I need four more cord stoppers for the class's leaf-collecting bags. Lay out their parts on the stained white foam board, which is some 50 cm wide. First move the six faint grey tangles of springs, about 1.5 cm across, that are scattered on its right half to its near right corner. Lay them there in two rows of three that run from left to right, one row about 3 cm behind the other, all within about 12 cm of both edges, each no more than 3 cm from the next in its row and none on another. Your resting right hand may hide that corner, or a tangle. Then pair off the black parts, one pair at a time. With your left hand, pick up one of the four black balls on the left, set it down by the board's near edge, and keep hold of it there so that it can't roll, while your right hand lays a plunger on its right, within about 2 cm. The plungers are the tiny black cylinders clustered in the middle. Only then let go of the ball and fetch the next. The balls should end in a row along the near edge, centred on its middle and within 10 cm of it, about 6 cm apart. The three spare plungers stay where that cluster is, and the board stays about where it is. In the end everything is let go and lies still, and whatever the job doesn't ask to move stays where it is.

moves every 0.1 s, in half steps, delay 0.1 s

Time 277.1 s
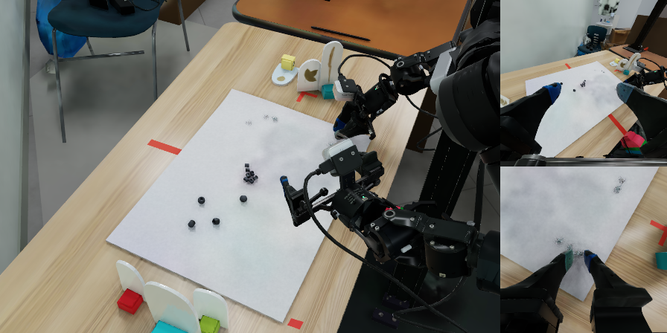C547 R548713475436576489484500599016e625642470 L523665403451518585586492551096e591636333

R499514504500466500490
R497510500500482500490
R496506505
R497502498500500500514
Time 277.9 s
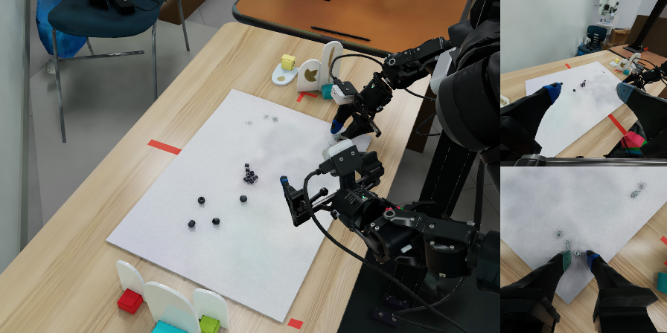C547 R548715476438576481470500595022e621642474 L523665403451518585586492551096e591636333

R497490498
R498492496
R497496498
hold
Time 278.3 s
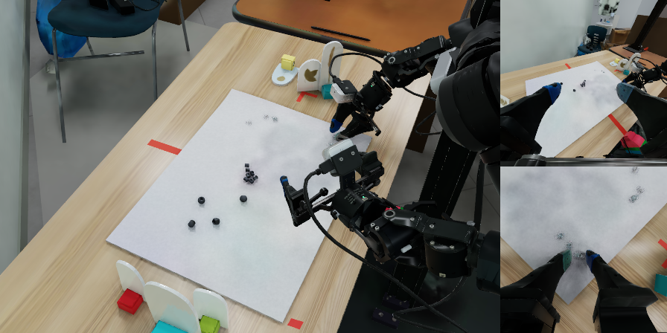C547 R547714475438576480469499595022e621641474 L523665403451518585586492551096e591636333

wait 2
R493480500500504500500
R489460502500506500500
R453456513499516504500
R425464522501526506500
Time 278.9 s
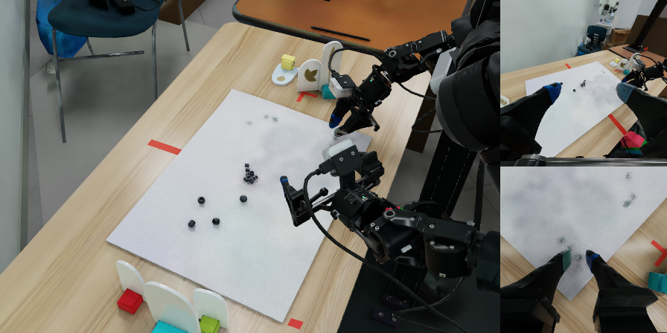C547 R545709477438577484475500597022e620642474 L523665403451518585586492551096e591636333

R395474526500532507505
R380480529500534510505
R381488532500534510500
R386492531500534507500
